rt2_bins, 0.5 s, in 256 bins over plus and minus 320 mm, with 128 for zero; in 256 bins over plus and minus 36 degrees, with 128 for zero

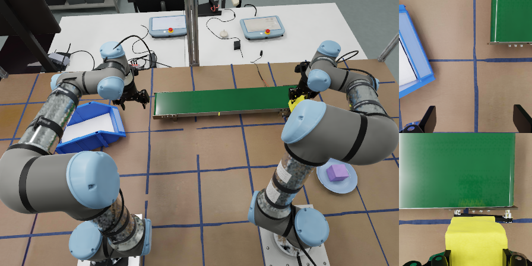R 574 -505 163, 0 1 -100, 0 -100 -1, 52. L 530 260 244, 0 0 -100, 1 -100 0, 87. Camera -124 -11 1096, 51 -1 -86, -5 -100 -2

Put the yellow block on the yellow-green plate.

0 115 71 125 128 128 128 222 128 128 128 128 128 128 1
